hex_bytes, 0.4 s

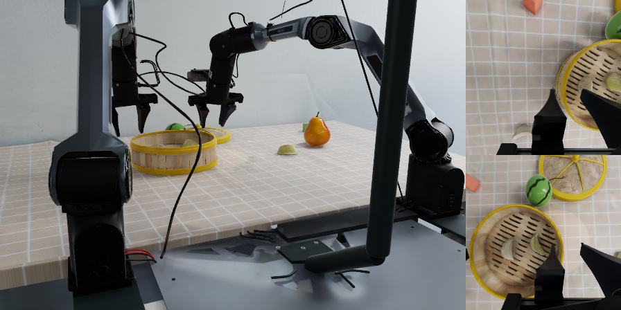R -54 196 1085, -17 91 37, 91 0 42, 48. L -252 195 988, -4 97 25, 90 -7 43, 49. Camera 293, 0 25 97, 100 0 0

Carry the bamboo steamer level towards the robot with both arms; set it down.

7617FE97F8008008008087AC81998B8908108247F0
